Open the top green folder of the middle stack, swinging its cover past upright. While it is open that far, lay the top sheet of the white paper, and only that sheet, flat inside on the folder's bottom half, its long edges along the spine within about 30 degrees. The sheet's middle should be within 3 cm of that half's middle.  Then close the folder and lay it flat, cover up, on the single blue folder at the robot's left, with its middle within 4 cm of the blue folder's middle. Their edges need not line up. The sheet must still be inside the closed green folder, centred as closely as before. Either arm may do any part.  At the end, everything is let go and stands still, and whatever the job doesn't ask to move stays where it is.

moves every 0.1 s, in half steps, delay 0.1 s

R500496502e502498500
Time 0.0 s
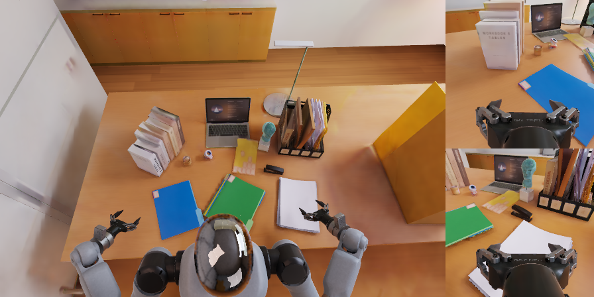C558 R613804356466557575591501541102e594775224 L385804344528559576593501464102e413774213

R502488509502500499500e508494500
R504474517507498496500e516488500
R504460526512498495500e525482500
R502446533514498495500e533476500
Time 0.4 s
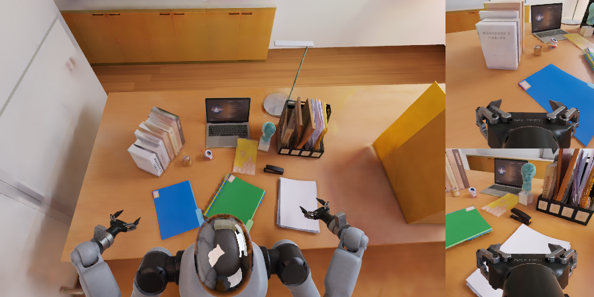C558 R613800358466555577591498541102e596773224 L385804344528559576593501464102e413774213

R500436541516496494500e541470502
R496424548518494492500e548466506
R489414553520494495500e552460507
R479402557521494497500e555454510
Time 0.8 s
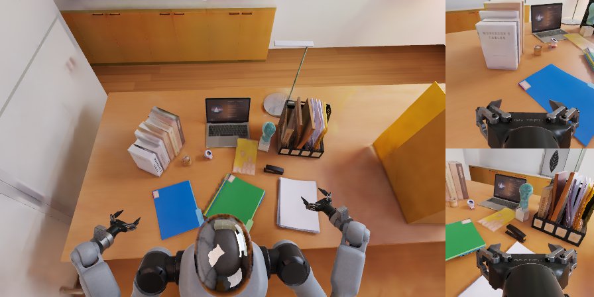C558 R612785368466546582590490543102e604767225 L385804344528559576593501464102e413774213

R472398559523494500500e559448513
R461392562524494502500e561444520
R453390564523494506500e562440524
R442390564522494510500e562436532
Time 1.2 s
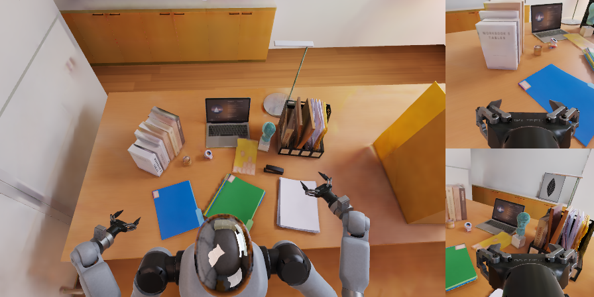C558 R606763381463529588589484543102e616757228 L385804344528559576593501464102e413774213

R435394562519496513500e560432538
R427400558514496518500e558430546
R422408556511496521500e556430554
R422422556508498525500e553430561
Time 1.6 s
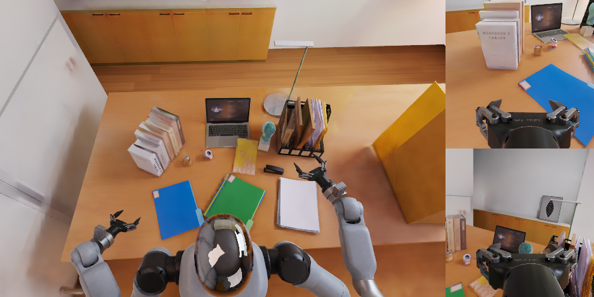C558 R594740394459512590590490542102e628743237 L385804344528559576593501464102e413774213

R418442555501500529500e549430568
R416462553492502531500e542432577
R415482550486502531500e536436584
R416506547481504532500e531440588
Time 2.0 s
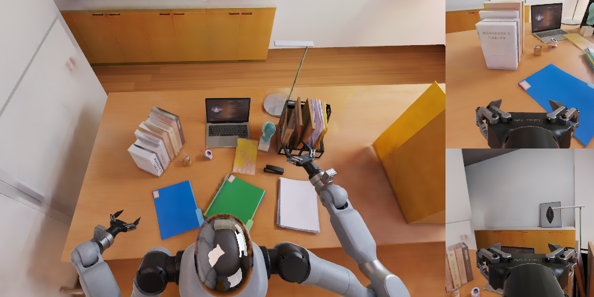C558 R579728406460503592591512539102e638730251 L385804344528559576593501464102e413774213

R417532541473506532500e524444593
R414560530465506530500e515450595
R415582517460508527500e510456598
R413606502453510523500e502464598
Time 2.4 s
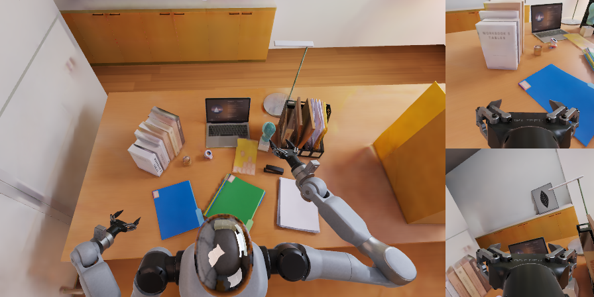C558 R564736414464514592587542527102e642719270 L385804344528559576593501464102e413774213

R411624483448508518500e495470600
R412634463447506513500e490474596
R422638443444508508500e484480593
R423640420441508504500e481486592
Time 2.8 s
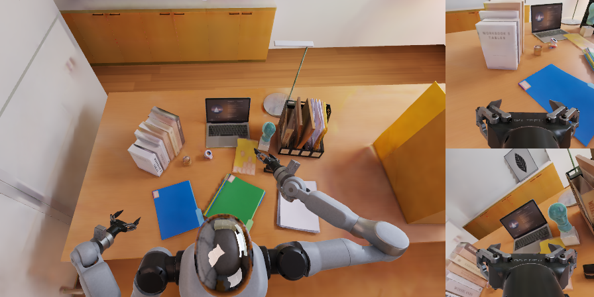C558 R549763410469544584581558500102e641713289 L385804344528559576593501464102e413774213

R428636403442504500500e478492587
R436626389445502496500e473496580
R449614377446502492500e473500574
R457598371449500491500e472502567
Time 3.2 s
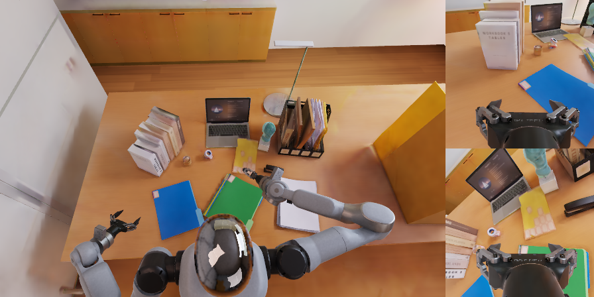C558 R536790389473575560581551472102e636711306 L385804344528559576593501464102e413774213

R466582374453500490500e472504559
R476568378459498490500e474506553
R481552388464496489500e476506544
R490540401470496490500e478506536
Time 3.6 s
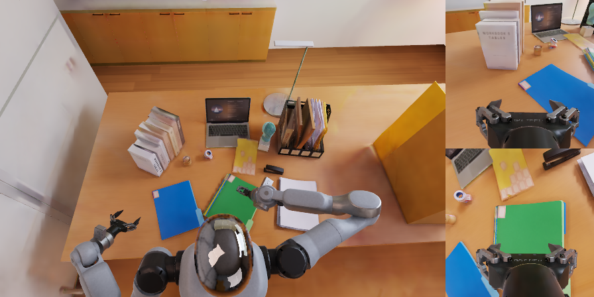C558 R531807364480593532584533457102e631712318 L385804344528559576593501464102e413774213

R491526421477498492500e482506529
R497520439481498493500e486506521
R496510466488498497500e493504513
R499504489e497502503
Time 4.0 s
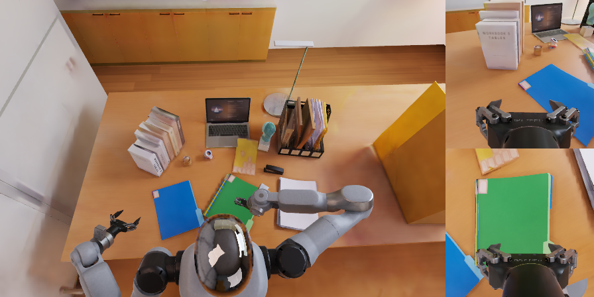C558 R530812349485597517586521454102e628713323 L385804344528559576593501464102e413774213

hold
hold
hold
hold
R501504496 L527504515492504492490
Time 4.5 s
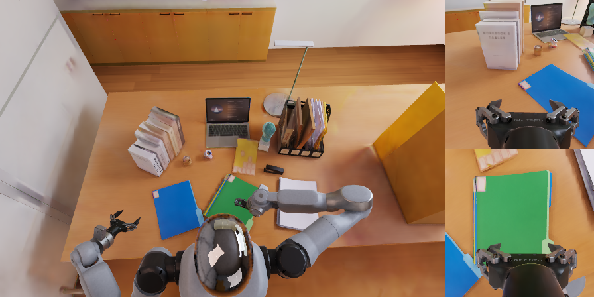C558 R530812348485598516586521454102e628713323 L385804344528559576593501464102e412774214

R500506494 L552506530484508483490
R500508494 L559502534484510483492
R500508492499498498494 L558506533484508483486e436476525
R500508492499498498494e497518503 L561508534482508481488e394420512
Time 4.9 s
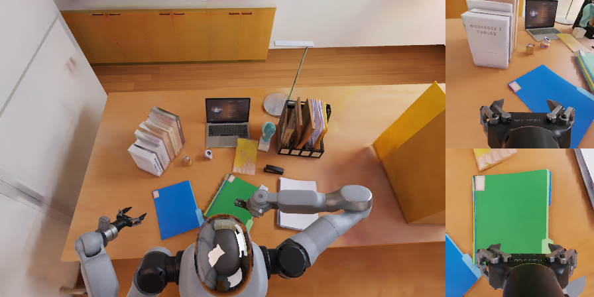C558 R530813347485598515586520454101e627714324 L394805349538563568591487461091e403771218

R500508494e500520500 L553512526481510485492
R500508494 L552520522479510486487
R501508494499502498500 L557518527480508482488e393392555
R500508494 L552518522479508484492e414414563
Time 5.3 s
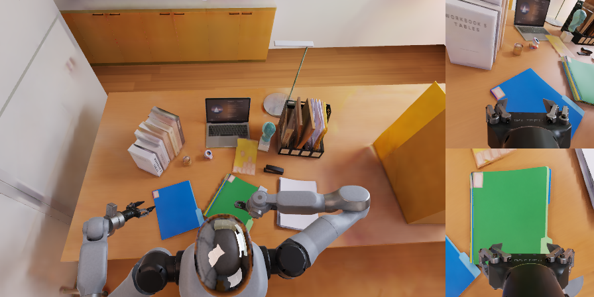C558 R529815346486598515587519454096e627716324 L407805357550564558586471458075e382754224

R500508492498500500494 L548518523479508486487
R502510492498500500494 L555516528479508484488
R501508494 L548512529483508485492
R499508496499500498500 L548512529481508485487e450434597
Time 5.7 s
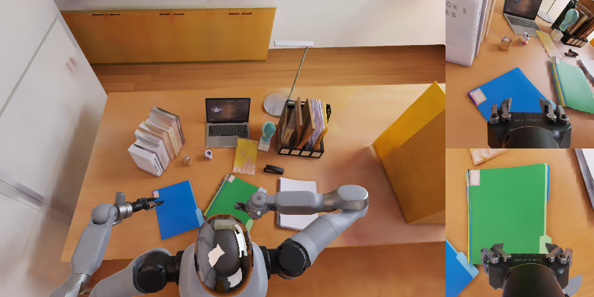C558 R529816345487598514587518454091e626717325 L419807362562564546578455458060e367739241

R500510494 L553512534480508482488e447402625
R500510494 L544512530483508487492
R502510492498500500494 L541518527483506487486
R500508494499498498494 L546516530481508487488e521322722
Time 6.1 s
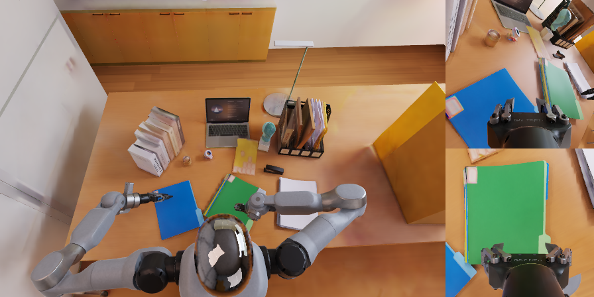C558 R529818344488598513587517453090e625718327 L431807369573560534569439460047e359721266

R500508494499500498495 L547526525480512489492e540410684
R500508494 L549524525481510487487
R502510492 L549518533479508484488
R500508494 L549510535483508485492
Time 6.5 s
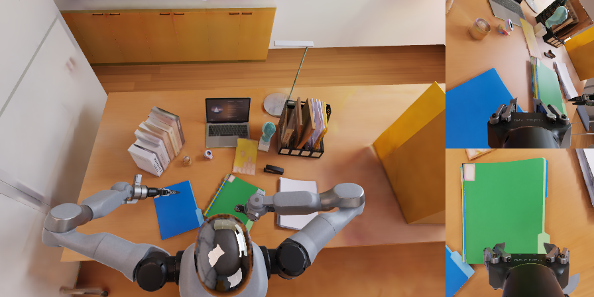C558 R529820342489599512587515453085e624718328 L442810375581555521558427465031e365701301

R500508494498498500494 L545514534483506485487
R500508492499498498494 L551512536482508483488
R500508494 L549510535485508486492
R500510492 L547512533481508485490
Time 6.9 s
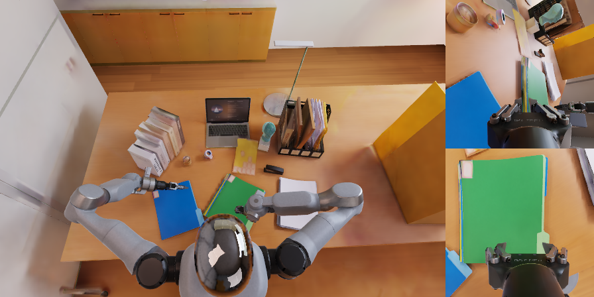C558 R529821341490599511587514454079e624719328 L454811381589546509546416472016e376706321

R500512492498500500500 L555514528476510479492
R500508492 L536514522487506486495
R500508494499500498494 L526518513494506507495
R500510492499500498494 L534518503496510517500e544470536
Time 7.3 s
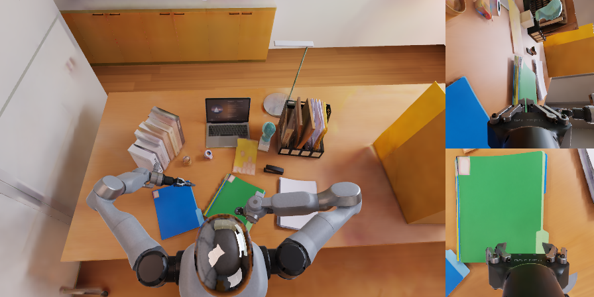C558 R529823340490599510588513454078e623720329 L463814385593538498537409481002e386713333

R501514490499500498492 L547512487500514525500e548442537
R502514490499500498495 L535518468502514533500
R501512490499500498494 L528518456501514535500
R500512492499500498500 L534516449502516533500
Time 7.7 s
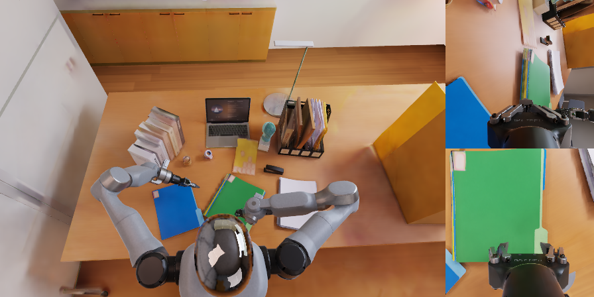C558 R529825338492599509588512453069e622721331 L470818383582556491553419477000e394703339

R500512492497500497495 L532518448502516533500e555430520
R502512492 L530518448499516535500e570430524
R501512490498500500495 L526520449501516535500
R501514490 L526520449501514535500
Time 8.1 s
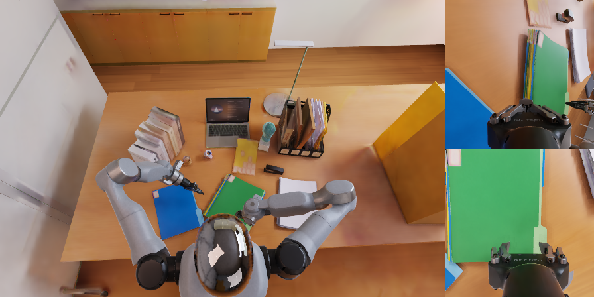C558 R529827336493599508588510453064e620722333 L476823374564576485569435469000e404690342

R500508494 L518510463499510520500e561462513
R500504498e494496509 L516506469500510516500e564466514
Re494494509 L505516474502508523500
L518510470501510521500
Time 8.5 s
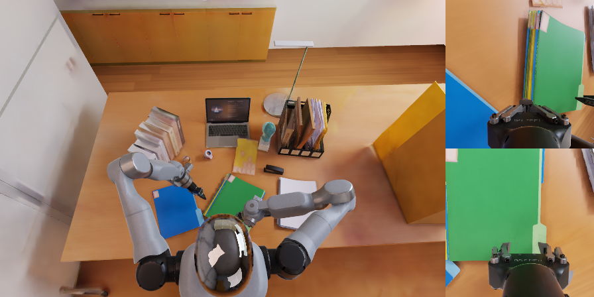C558 R529828335493600507588509453061e620722333 L479826367548586481578449463000e416682345

L511504480499506512500
L508504484499504510500
L505506487501504511500
L511504482499506510500
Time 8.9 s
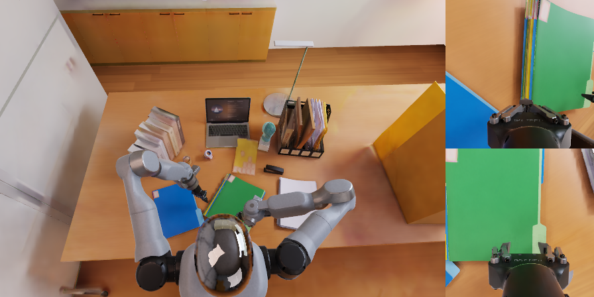C558 R529828335493600507588509453061e620722333 L481828364538590480581457460000e424679346

L507504487500504508500
L507502489500504506500e494504500
L506502491500502506500e485506500
L509504488500502506500
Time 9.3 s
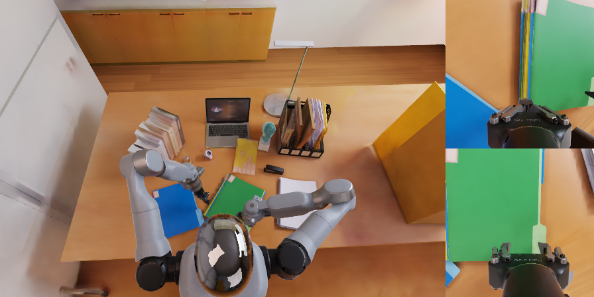C558 R529828335493599507588509453061e620722333 L482828362532593480582463457000e427678347

L508504485500504508500
L505502489
L503498497e484508500
Le480510499
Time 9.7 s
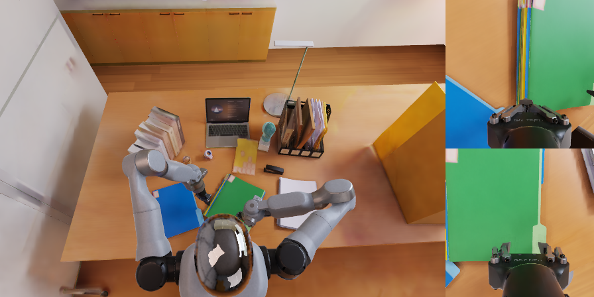C558 R529828335493599507588509453061e620722333 L483829360527594479583466456000e429678347

L503502497
L503502497
hold
hold
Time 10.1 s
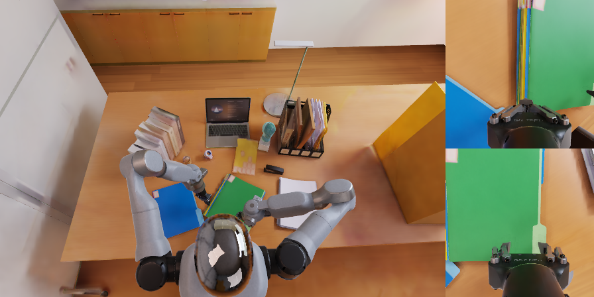C558 R529828335493599507588509453061e619722333 L483829360527594479583466456000e427679347

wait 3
R501504502 L502502500
R501506502499500498500 L506506500
R501510502 L508508500
R501508502 L508506502e487514503
R502506500 L507506504e483516502
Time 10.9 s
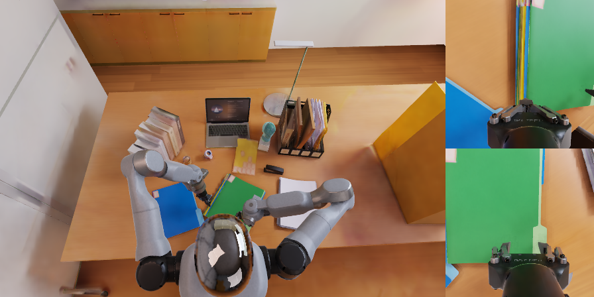C558 R529830336494600507588508453061e619722334 L484830359527594479583466456000e427681348

R502508500 L508508502
R502508499 L508508500
R500506498 L504506501
R500506498 L504506501
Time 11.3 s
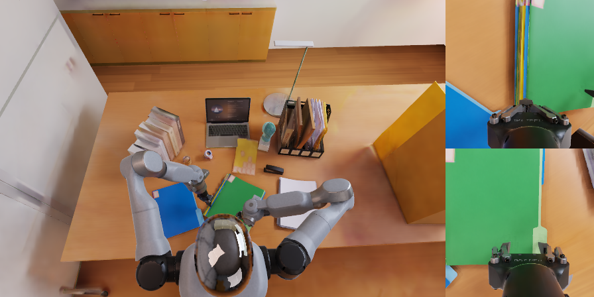C558 R530831336494600507588508453061e619723334 L485832359527594479583466456000e425683348

R500506500 L504510501
R500506500 L504510501e489514503
R500508500 L501504502e487512501
R500500500 L500500500
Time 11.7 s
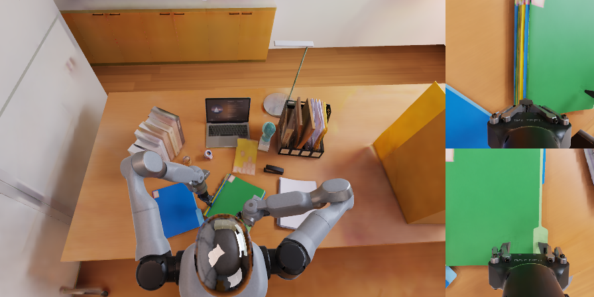C558 R529832337494600507588508453061e618723334 L486833359527594479583466456000e425685349

R500500500
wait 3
R500504500
R500506498
R499508498
R500500500
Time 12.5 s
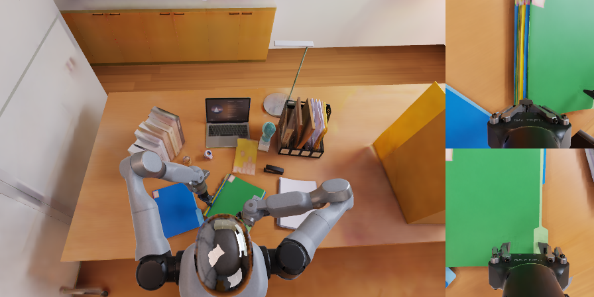C558 R529832337494600507588508453061e618723334 L486833359527594479583466456000e424685349

R500500500
R500498500
hold
hold
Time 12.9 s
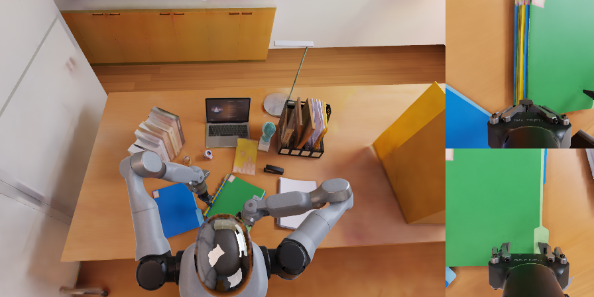C558 R529832337494600507588508453061e618723335 L486833359527594479583466456000e424685349

R497500503
R491500504
R488502505
R488502505
R493502504
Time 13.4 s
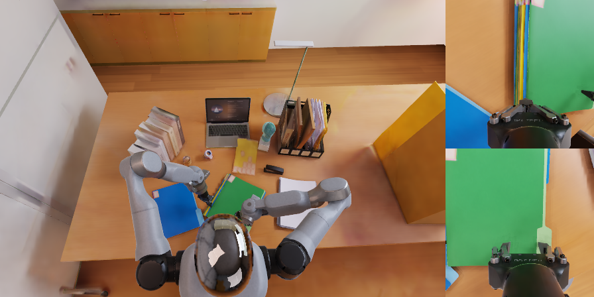C558 R528832337494600507588508453061e617724336 L486833359527594479583466456000e424685349

R493502504
R488502505
R488502507
R490500506
